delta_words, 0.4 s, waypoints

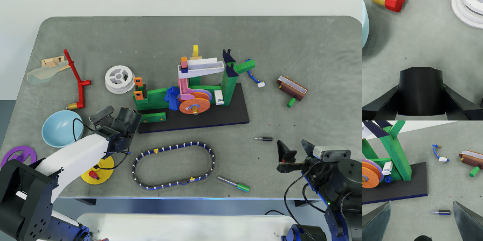R 279 648 237, -23 45 87, 96 27 11, 69. L -237 808 356, -36 76 54, 81 -3 58, 46. Camera 851, -1 90 43, 100 1 0

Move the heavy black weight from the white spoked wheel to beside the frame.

R right 0 tipaway 0 open 1 L left 4 up 6 away 8 tipaway 4 ccw 2 tipleft 1 close 46
